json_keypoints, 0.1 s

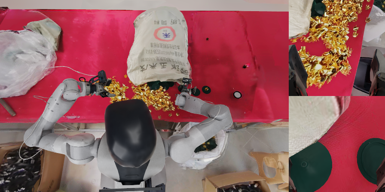R 514 -449 29, 75 -41 -52, -34 -91 22, 121. L 355 129 321, 24 -85 -48, -94 -32 11, 94. Camera -46 -49 1168, 38 -2 -92, -1 -100 2
{"right": {"points": [423.4, -400.0, 91.1, 537.7, -384.2, 13.3, 489.8, -513.1, 44.5]}, "left": {"points": [326.7, 230.8, 377.8, 301.6, 110.7, 326.7, 408.9, 147.7, 314.6]}}

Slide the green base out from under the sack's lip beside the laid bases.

{"right": {"points": [422.8, -398.2, 85.1, 537.4, -381.3, 7.7, 489.5, -511.2, 38.1]}, "left": {"points": [326.9, 230.8, 377.8, 301.3, 110.7, 326.9, 409.1, 147.7, 314.5]}}
